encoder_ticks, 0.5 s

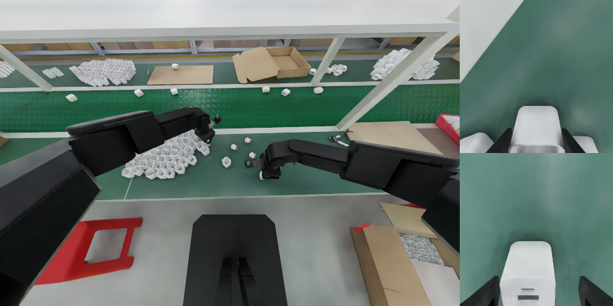R joints -43 35 81 -92 -41 29 71, 437 -140 35, -1 -1 -100, 100 0 -1, 59. L joints 55 -22 -83 57 62 -7 -67, 619 150 35, 1 -1 -100, -71 -70 0, 36. Torso joints 44. Base. Camera 216 24 593, 50 0 -86, 0 -100 -1
1560,2446,2973,1001,1579,2374,2859,59,2678,1799,1107,2693,2758,1964,1286,36,44,0,0,2048

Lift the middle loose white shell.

1559,2446,2976,1001,1578,2372,2857,60,2678,1801,1107,2690,2758,1961,1284,27,44,0,0,2048
